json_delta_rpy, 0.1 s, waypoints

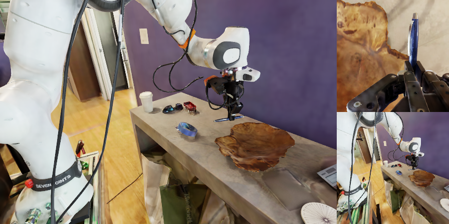R 641 77 114, -1 0 -100, 18 98 0, 11. Camera 210 -505 498, 24 87 -44, 94 -31 -10

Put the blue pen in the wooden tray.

{"arm": {"position": {"x": 29.0, "y": -40.3, "z": 2.4}, "rotation": {"roll": -0.4, "pitch": 0.2, "yaw": 12.7}, "grip": 0.00}}
